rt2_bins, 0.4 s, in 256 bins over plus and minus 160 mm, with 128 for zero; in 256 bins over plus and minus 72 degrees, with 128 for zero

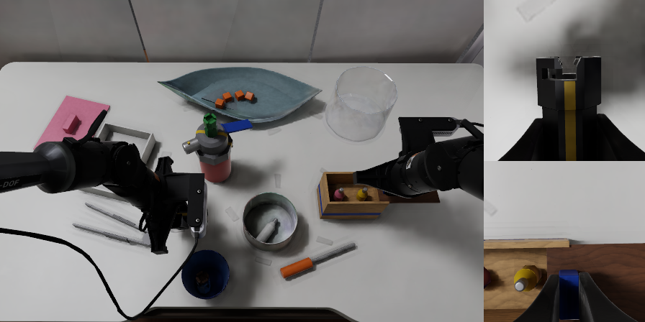R 293 -286 98, 32 1 -95, 1 -100 0, 12. L 239 82 59, 2 -29 -96, -100 -4 -2, 28. Camera 0 -28 706, 48 0 -88, 1 -100 0

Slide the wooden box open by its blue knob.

0 128 128 128 128 128 128 255 128 128 128 128 128 128 208
